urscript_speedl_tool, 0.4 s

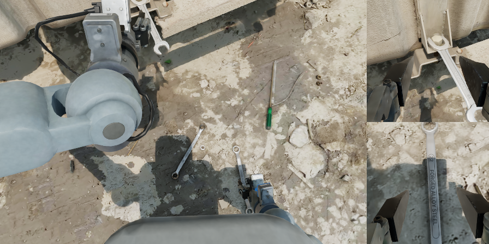R 245 1111 186, -8 81 58, 99 0 14, 54. L -113 460 416, -4 43 90, 100 0 4, 50. Camera 1185, 0 93 36, 100 0 0

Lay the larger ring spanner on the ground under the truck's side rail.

speedl(in_tool([-0.022, -0.005, 0.019, 0.00, -0.01, 0.00]), a=5) # right
rq_move(121) # right
speedl(in_tool([0.000, 0.000, 0.000, 0.00, 0.00, 0.00]), a=5) # left
rq_move(130) # left
